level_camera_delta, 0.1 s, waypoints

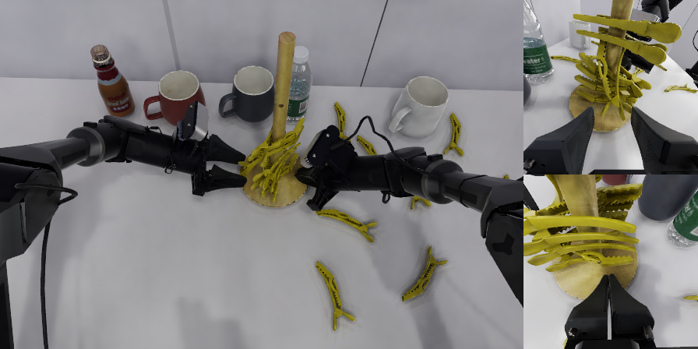R 91 672 417, -61 69 39, 51 -3 86, 0. L -30 643 411, 92 40 -1, 7 -17 -98, 49. Camera 695, 2 85 53, 100 -2 0

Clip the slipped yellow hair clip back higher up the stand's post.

R504514494497500498500 L500499500500500501451
